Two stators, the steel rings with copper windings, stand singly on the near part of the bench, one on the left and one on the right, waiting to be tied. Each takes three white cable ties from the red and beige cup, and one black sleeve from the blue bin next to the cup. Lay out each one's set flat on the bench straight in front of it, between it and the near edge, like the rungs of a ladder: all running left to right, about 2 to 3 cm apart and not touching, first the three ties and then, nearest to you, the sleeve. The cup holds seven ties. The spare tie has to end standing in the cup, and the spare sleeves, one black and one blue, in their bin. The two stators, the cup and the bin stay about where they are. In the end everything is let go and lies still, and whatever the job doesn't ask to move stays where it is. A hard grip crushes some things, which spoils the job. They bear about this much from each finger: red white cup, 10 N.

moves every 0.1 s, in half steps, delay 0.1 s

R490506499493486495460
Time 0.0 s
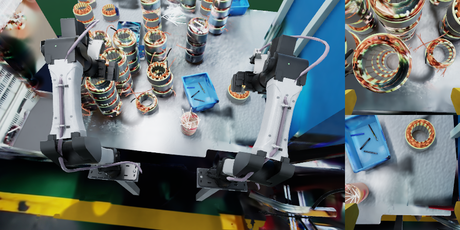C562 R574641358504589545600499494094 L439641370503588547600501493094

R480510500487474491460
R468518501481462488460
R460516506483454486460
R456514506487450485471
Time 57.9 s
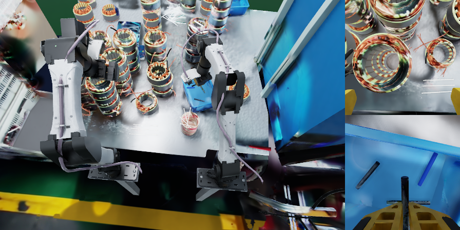C562 R534701401490599500454495589003 L439641370503588547600501493094

R446450437523526488498
R452460434517526490498
R458480436515526491498
R455490428513526491498
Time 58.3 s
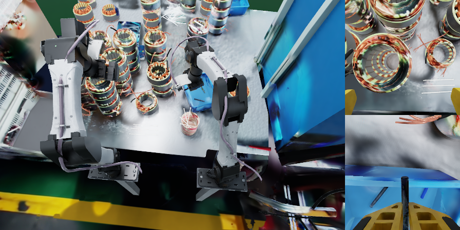C562 R525697392495599512463487592003 L439641370503588547600501493094

R445486425511522493498
R443482427510520495498
R445484429510520495498
R463484447510518497498
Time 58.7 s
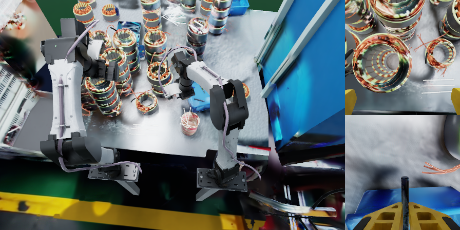C562 R514698381499599514468486594003 L439641370503588547600501493094

R463486447506518499498
R459488444504518500498
R446492433504518500498
R457488444504514502498
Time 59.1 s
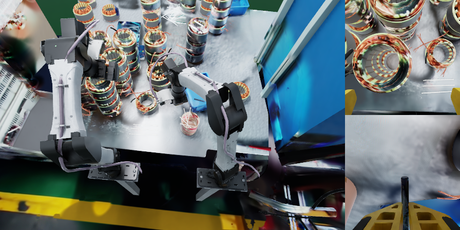C562 R507699373501599514473487595003 L439641370503588547600501493094

R459490444502516504498
R456492442501520506498
R445496431499520506498
R457492444499516506498
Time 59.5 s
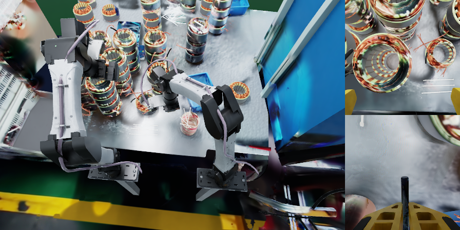C562 R499701365501599513479488597003 L439641370503588547600501493094

R459496444495520509498
R454502438489524513498
R441510423486526517498
R452510432485522515498
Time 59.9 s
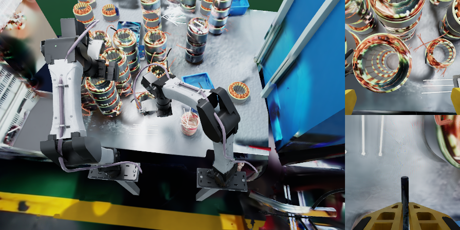C562 R491701359497599510488489599003 L439641370503588547600501493094

R452514432487520513498
R449518430487518511498
R443524421485518509498
R440532417485516507498
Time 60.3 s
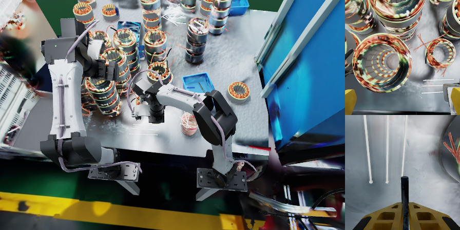C562 R482703351491599507496493600003 L439641370503588547600501493094

R447540421484514505498
R457540428486512501498
R468540437488510499498
R475538446490508499498
